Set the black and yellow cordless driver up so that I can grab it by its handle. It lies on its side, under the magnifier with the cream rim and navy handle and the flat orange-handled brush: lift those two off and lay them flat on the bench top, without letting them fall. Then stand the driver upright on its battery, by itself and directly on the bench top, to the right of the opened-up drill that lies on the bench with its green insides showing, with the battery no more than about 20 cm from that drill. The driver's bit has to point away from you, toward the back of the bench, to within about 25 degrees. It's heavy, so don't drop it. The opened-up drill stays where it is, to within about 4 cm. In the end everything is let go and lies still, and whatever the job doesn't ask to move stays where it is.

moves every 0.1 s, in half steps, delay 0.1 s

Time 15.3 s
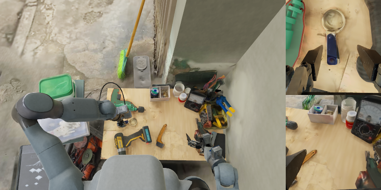C567 R573776314475556579596501530101e586724164 L472805330526596508524501403056e395666304

L520514364504508469517
L521550402498504482511
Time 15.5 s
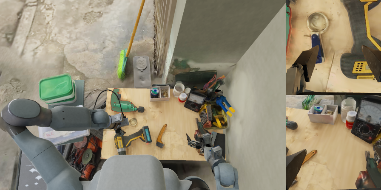C567 R573776314475556579596501530101e586724164 L474803318536593510521502402069e387667298

L521568447493500495500
L517542490
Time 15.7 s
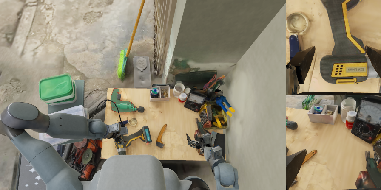C567 R573776314475556579596501530101e586724164 L475808309540591508520500402076e384672297

L504516499
L503500506
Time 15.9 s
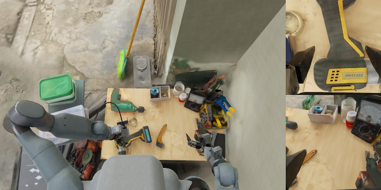C567 R573776314475556579596501530101e586724164 L477812308540591508520499402076e386675300

hold
Le495508497
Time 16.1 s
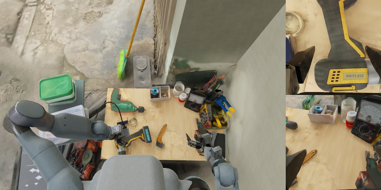C567 R573776314475556579596501530101e586724164 L477812308541591508520499402076e386675300

Le495508497
hold
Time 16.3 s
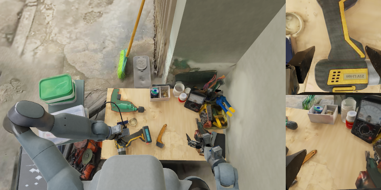C567 R573776314475556579596501530101e586724164 L477812309540591508520499402076e386676300

hold
hold
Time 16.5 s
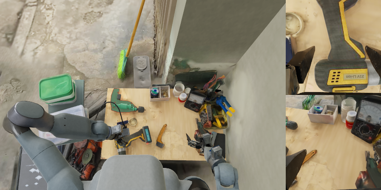C567 R573776314475556579596501530101e586724164 L477812309541591508520499402076e386676300

L509526505
L521548507
L527564508500502502500
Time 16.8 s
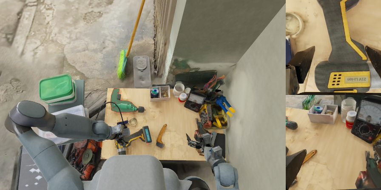C567 R573776314475556579596501530101e586724164 L478815309541591508521499402076e387679301

L532568510
L525556507
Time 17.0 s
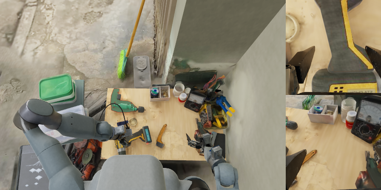C567 R573776314475556579596501530101e586724164 L481821310540591508520500402076e391684305

L517542504e516544512
L508522503e502526502
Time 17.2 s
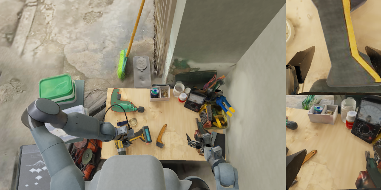C567 R573776314475556579596501530101e586724164 L483826310540591508520500402076e394688307

L505508503
hold
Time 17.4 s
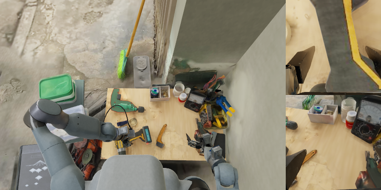C567 R573776314475556579596501530101e586724164 L484828310540591507520499402076e395691308

hold
hold
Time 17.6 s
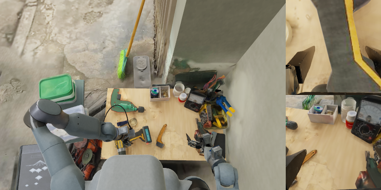C567 R573776314475556579596501530101e586724164 L484828311540591508520500402076e395691308

hold
L500500500500500500460
L500500500500500500460
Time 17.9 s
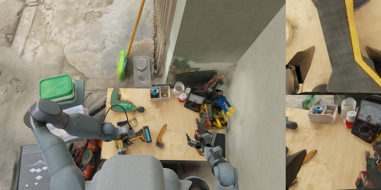C567 R573776314475556579596501530101e586724164 L484828311540591508520500402071e395691308

L500500500500500500460
L500500500500500500460
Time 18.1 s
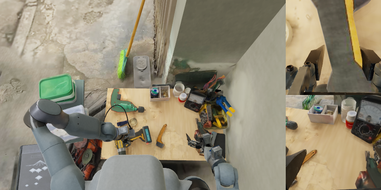C567 R573776314475556579596501530101e586724164 L484828311540591508520499402046e395691308

L500500500500500500460
L500500500500500500460
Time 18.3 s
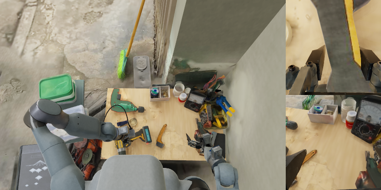C567 R573776314475556579596501530101e586724164 L484828311540591508520499402044e395691308

L500500500500500500460
L500480500
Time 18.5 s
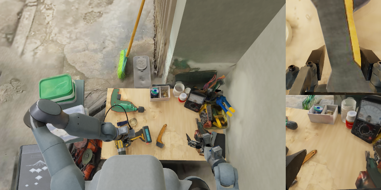C567 R573776314475556579596501530101e586724164 L484828311540591508520499402044e395691308

L500460500499500504490
L504444499499500506490
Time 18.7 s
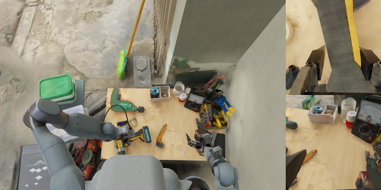C567 R573776314475556579596501530101e586724164 L482827311538592507520499402044e394689307

L516436502500502502490
L521456503
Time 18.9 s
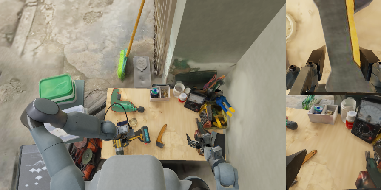C567 R573776314475556579596501530101e586724164 L482823310535594507520499402043e394686307

L516478502
L510490499
